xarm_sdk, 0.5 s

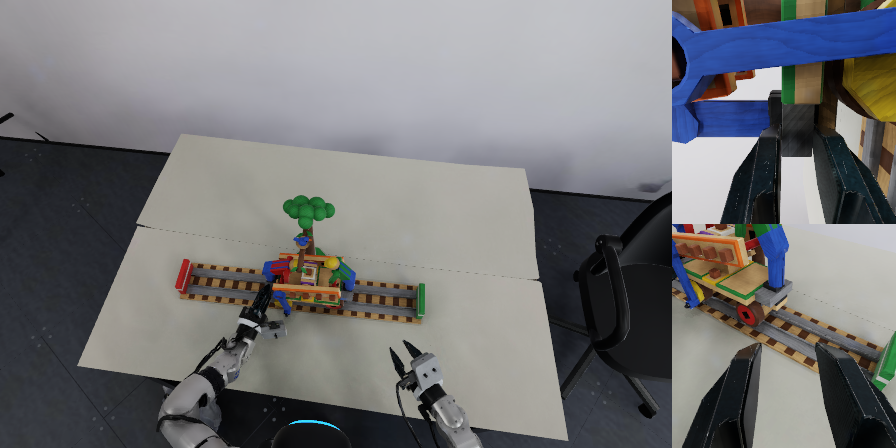R 268 -153 165, 80 53 -27, 55 -83 0, 30. L 406 167 73, 96 -28 0, -1 -1 -100, 16. Camera 49 -21 1073, 49 3 -87, 9 -100 1
right.set_servo_cartesian([267.8, -152.7, 165.2, 179.8, -74.6, 33.6])
right.set_gripper_position(309)
left.set_servo_cartesian([406.3, 166.7, 73.5, -90.3, -0.8, -106.0])
left.set_gripper_position(166)

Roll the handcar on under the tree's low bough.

right.set_servo_cartesian([267.9, -152.7, 165.2, 179.7, -74.6, 33.7])
right.set_gripper_position(307)
left.set_servo_cartesian([405.5, 137.0, 74.3, -90.1, -0.5, -108.5])
left.set_gripper_position(145)
